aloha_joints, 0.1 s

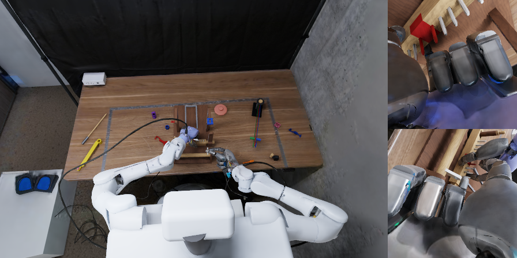R joints -82 -72 -14 -145 78 -19 -48, 395 -92 134, 29 90 -33, -44 43 79, 40, tips -64 -141 237, -60 -189 237, -27 -148 136, -6 -149 133, 15 -156 127. L joints 19 40 76 -116 43 44 -31, 496 -29 37, -4 -11 -99, 100 -8 -3, 25, tips -53 155 228, -53 190 229, -23 156 128, -5 159 123, 14 165 116. Camera -113 17 1304, 48 -2 -87, -4 -100 0
[0.328, 0.695, 1.331, -2.027, 0.755, 0.764, -0.534, 0.27, -0.053, 0.155, 0.228, -0.053, 0.190, 0.229, -0.023, 0.156, 0.128, -0.005, 0.159, 0.123, 0.014, 0.165, 0.116, -1.428, -1.253, -0.251, -2.536, 1.355, -0.329, -0.837, 0.42, -0.064, -0.141, 0.237, -0.060, -0.189, 0.237, -0.027, -0.148, 0.136, -0.006, -0.149, 0.133, 0.015, -0.156, 0.127]

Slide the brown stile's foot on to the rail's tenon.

[0.328, 0.695, 1.331, -2.027, 0.755, 0.764, -0.534, 0.00, -0.053, 0.155, 0.228, -0.053, 0.190, 0.229, -0.023, 0.156, 0.128, -0.004, 0.159, 0.124, 0.014, 0.165, 0.116, -1.404, -1.325, -0.230, -2.538, 1.295, -0.400, -0.825, 0.48, -0.064, -0.140, 0.237, -0.061, -0.190, 0.237, -0.027, -0.148, 0.137, -0.006, -0.149, 0.133, 0.015, -0.156, 0.127]
